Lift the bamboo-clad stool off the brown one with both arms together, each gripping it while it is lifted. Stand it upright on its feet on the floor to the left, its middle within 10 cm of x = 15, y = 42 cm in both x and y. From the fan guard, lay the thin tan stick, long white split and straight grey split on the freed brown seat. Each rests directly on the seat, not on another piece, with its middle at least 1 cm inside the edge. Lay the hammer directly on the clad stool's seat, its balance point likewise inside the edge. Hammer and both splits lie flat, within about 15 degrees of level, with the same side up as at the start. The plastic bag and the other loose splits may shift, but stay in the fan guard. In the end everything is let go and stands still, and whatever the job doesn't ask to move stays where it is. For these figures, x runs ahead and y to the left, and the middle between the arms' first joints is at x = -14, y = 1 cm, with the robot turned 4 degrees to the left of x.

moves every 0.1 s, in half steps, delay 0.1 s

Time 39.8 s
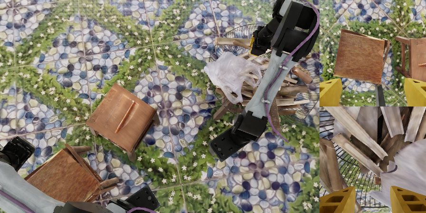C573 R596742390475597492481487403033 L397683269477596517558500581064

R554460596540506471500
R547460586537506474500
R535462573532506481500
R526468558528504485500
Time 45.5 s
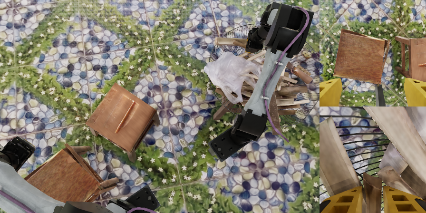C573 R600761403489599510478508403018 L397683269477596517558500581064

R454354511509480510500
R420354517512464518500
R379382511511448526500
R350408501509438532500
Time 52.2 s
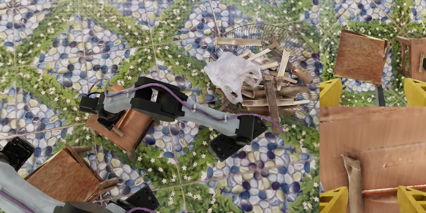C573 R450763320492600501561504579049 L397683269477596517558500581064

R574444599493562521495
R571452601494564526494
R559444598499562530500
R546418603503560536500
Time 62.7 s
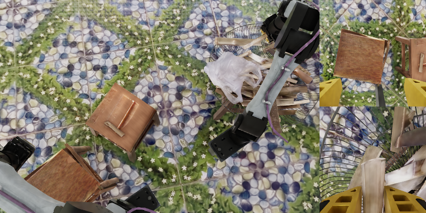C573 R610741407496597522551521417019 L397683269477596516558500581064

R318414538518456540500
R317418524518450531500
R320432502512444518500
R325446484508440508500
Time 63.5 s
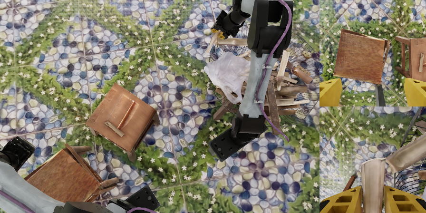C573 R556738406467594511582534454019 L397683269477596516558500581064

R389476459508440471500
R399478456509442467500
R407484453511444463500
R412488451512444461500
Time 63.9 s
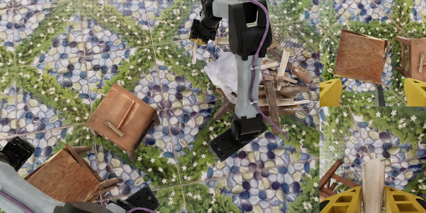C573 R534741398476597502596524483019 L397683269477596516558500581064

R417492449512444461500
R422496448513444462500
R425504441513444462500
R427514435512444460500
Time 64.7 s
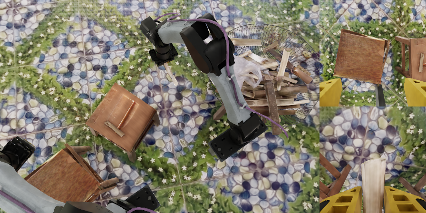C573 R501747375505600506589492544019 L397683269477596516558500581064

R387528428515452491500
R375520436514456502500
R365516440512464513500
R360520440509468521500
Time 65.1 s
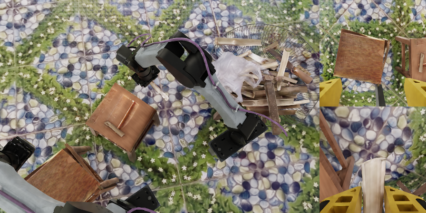C573 R484755358509599510573486567019 L397683269477596516558500581064

R360528436504472528500
R357536428498476532500
R374548439493482532500
R390554453492486531500
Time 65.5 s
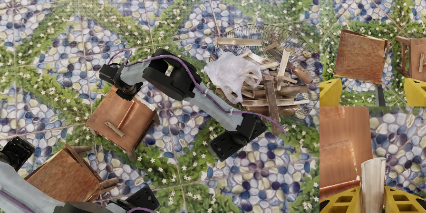C573 R466762346499599512562491578019 L397683269477596516558500581064

R426552476495494524500
R449546492497498518500
R462522504501502513500
R463502506501502513500
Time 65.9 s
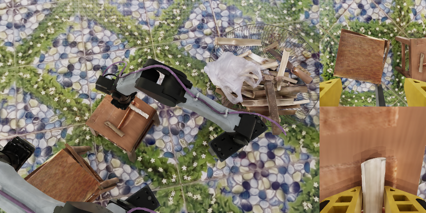C573 R459771341492599508559498581019 L397683269477596516558500581064

R470502505500502511500
R474504505501502509500
R475502503501502509500
R475502503501502509500
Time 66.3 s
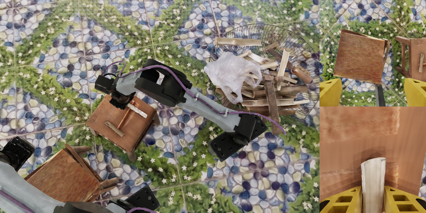C573 R457771341490599509559498581019 L397683269477596516558500581064

R480502502499502508500
R482502501500502506500
R487504501
R494504500
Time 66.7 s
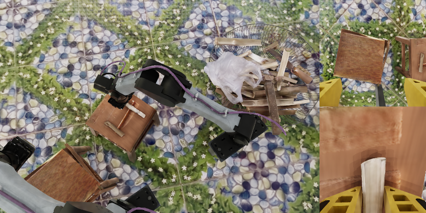C573 R455771342488599509559500581019 L397683269477596516558500581064

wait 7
R501504498
R501502498
R503502499
R503502497
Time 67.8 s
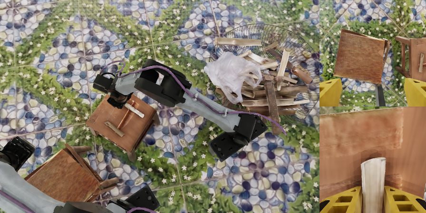C573 R454771342487599509560501580019 L397683269477596516558500581064

R503502497
R503502497498500499533
R503502497498500499533
R500500500500500500519
R500500500
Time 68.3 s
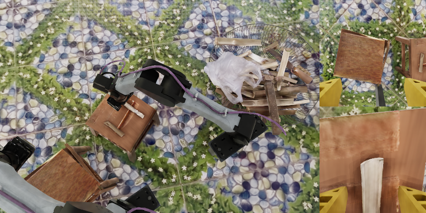C573 R454771343486599510560500580051 L397683269477596516558500581064

hold
hold
hold
R504500500
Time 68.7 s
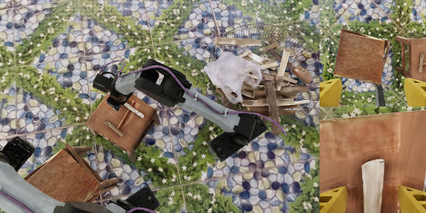C573 R454771343486598510560500580051 L397683269477596516558500581064

R504500500
R497488503502500501500
R491476505503500503500
R491444505
R491412505
R506374511505504504500
R520336519507510505500
R553324545509522504500
R578332569514532503500
R619368590516544498495
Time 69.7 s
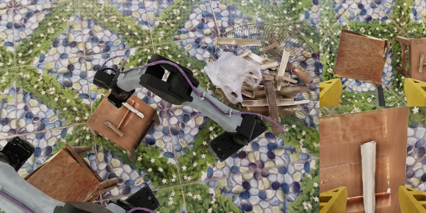C573 R458758343486598510563501578051 L397683269477596516558500581064

R648402598516550492495
R655420596520552489493
R649422596523552490500
R642412597526550495500
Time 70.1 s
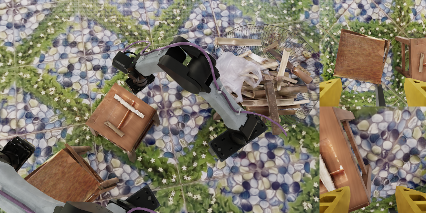C573 R484750356497599514581494558043 L397683269477596516558500581064

R638406600529550497500
R638400600530548500500
R639398598533548498500
R644400592531546498500
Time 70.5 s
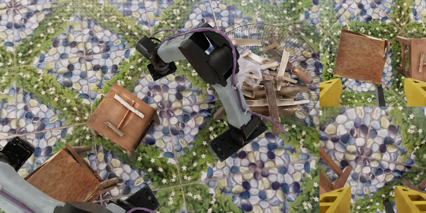C573 R504744366503598519592489538043 L397683269477596516558500581064

R648404587531546498500
R655410581530546495500
R660416574531544493500
R662426569529544492500
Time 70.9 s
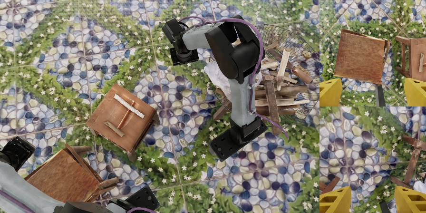C573 R527737377509597524598487513043 L397683269477596516558500581064

R666434564530544491500
R667442558528544490500
R670446550526544489500
R672448540525548493500
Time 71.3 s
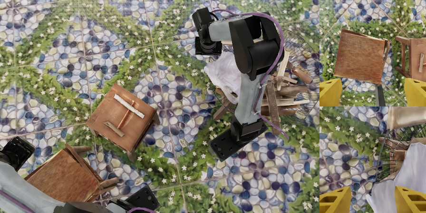C573 R552735385517595526598486486043 L397683269477596516558500581064

R672450534522552494500
R663452519519556497500
R651454510515558500500
R634454505513560505500
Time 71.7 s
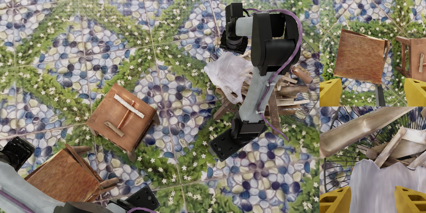C573 R578735388524594524590487458043 L397683269477596516558500581064

R623456501510562508500
R611464487505562515500
R603478471499562519500
R595486459493562521500
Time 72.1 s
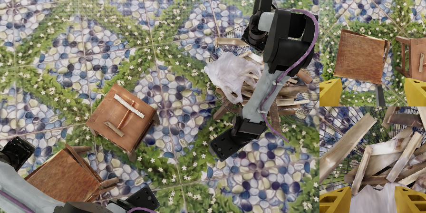C573 R598731390526594521572495431043 L397683269477596516558500581064

R588486458493562523500
R585494457495562524500
R583502456494564526500
R567524458493552521500
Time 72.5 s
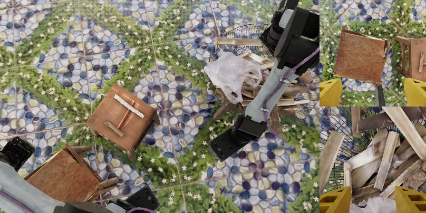C573 R614734386520597512547501412043 L397683269477596516558500581064

R550540467493540517500
R521524476495524511500
R509498489498512506500
R506472500503506499500
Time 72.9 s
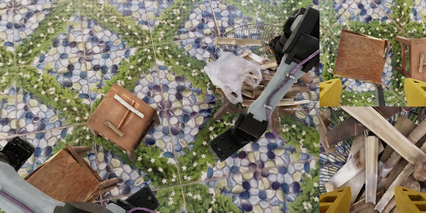C573 R621743381513599504528500404043 L397683269477596516558500581064

R507464503503504497500
R509466499
R509466499
R509466499
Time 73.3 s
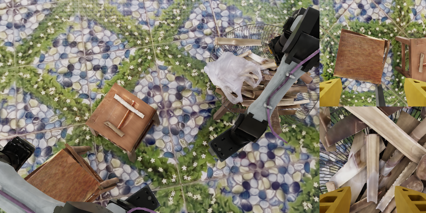C573 R621744381512599504527501404043 L397683269477596516558500581064

R508466501
R509468504
R509474504504502495500
R508486501
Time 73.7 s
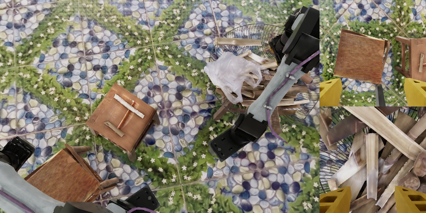C573 R621741381512599505526502404043 L397683269477596516558500581064

R503498497
R502504496
R500506496
R500506496
R502504496
R502506496
R500506496
R500506496
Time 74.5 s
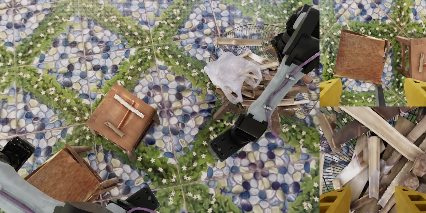C573 R622739382513599506526503403043 L397683269477596516558500581064

R499504497
R499504497
R499504497
R508536497
R519568495501498498500
R522596494503496499500
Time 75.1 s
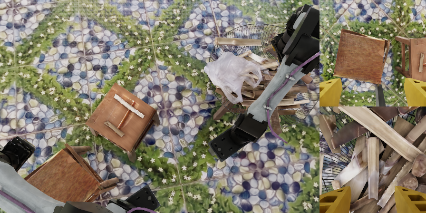C573 R623739381514599506525502403043 L397683269477596516558500581064

R521616491
R513612495500494500500
R511600505501492498500
R509582510503492499500
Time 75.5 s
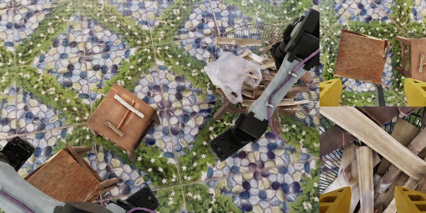C573 R625753379513599504524501403043 L397683269477596516558500581064

R511570511500494500500
R507552514
R506542518500496500500
R503530514
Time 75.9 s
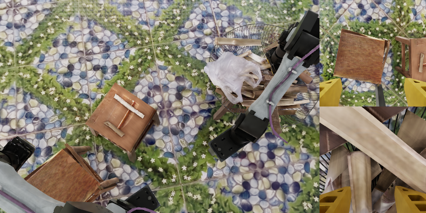C573 R625762379513599503525500403043 L397683269477596516558500581064

R502526512
R498524506
R496524505
R497522503
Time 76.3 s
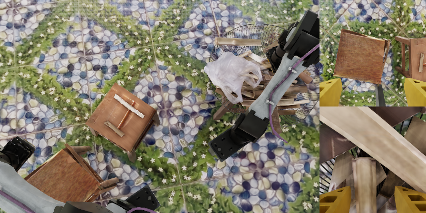C573 R626764381513599504525501403043 L397683269477596516558500581064

R497514501
R496510494
R494508493
R494508493
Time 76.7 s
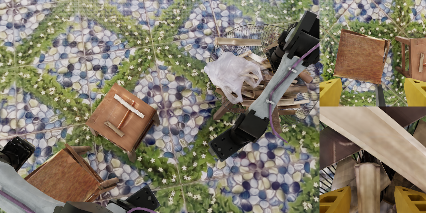C573 R627764381514599505526501403042 L397683269477596516558500581064

R494508493
R494508493
R494506493
R494506493
R494506493
R494506493
R494506493
R494506493
R496506494
R494506493499500502495
R494506493499500502495
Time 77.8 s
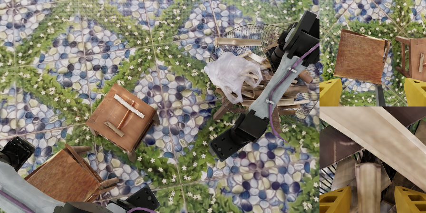C573 R627765381514599505527501404041 L397683269477596516558500581064

R494504493499500502492
R494502493498500504492
R493502491497500503492
R493502491497500503492
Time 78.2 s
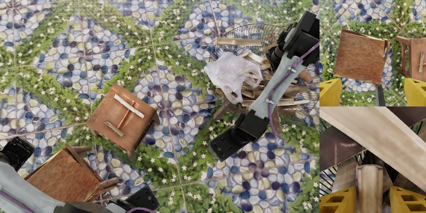C573 R627765382514599506527502404031 L397683269477596516558500581064

R494502489497500503492
R494502489497500503492
R494502489497500503492
R493502491497500503495
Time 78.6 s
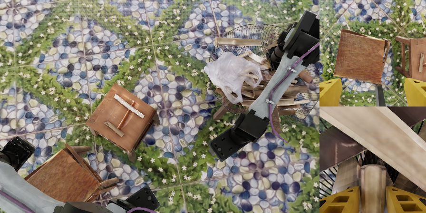C573 R627765382514599506527502404024 L397683269477596516558500581064

R493502491497500503495
R496478494499500502506
R499454497
R508430501501500498500
R519404506502500496500
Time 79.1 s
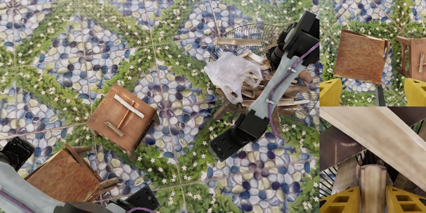C573 R627765382514599505527501404024 L397683269477596516558500581064

R539372516508500482500
R566344534516500466500
R560320544512502470500
R544312546504502480500
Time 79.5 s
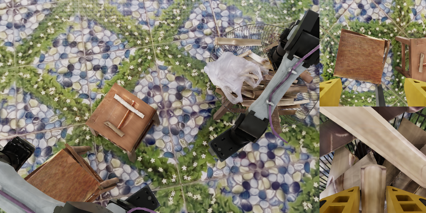C573 R627757379516599502528497404024 L397683269477596516558500581064

R512324544493504495500
R488332540486506503500
R444342537481506514500
R409354532476506521500
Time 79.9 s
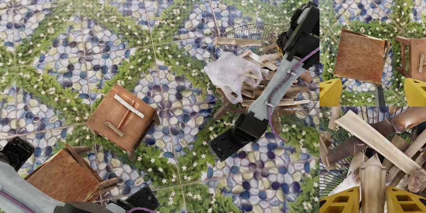C573 R629739385516599496527492404024 L397683269477596516558500581064

R372384521477506529500
R344418512478508538500
R324454503482508544500
R319470508491508544500
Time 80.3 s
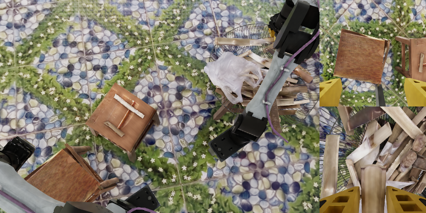C573 R611726392505599486531485406024 L397683269477596516558500581064

R321478515500508541500
R324484523508508538500
R325492521513508538500
R328492533522508537500
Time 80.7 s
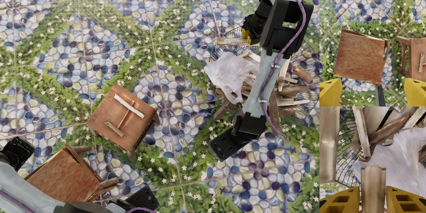C573 R581730390485596477536484408024 L397683269477596516558500581064

R332492546530508536500
R333488555537506537500
R331486558541504536500
R330482560543504537500
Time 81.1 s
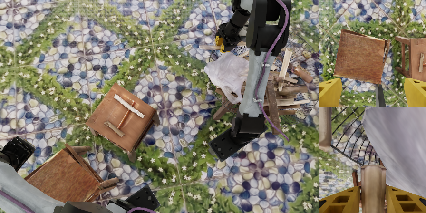C573 R559739388474594478539490409024 L397683269477596516558500581064

R329482559545500538500
R328482557546498541500
R328484546548490541500
R328488533545484542500
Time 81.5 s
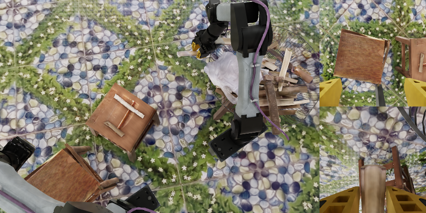C573 R535747387463592485545503411024 L397683269477596516558500581064

R343486509544472540500
R360484488543462537500
R396480464537452530500
R422470453536444523500
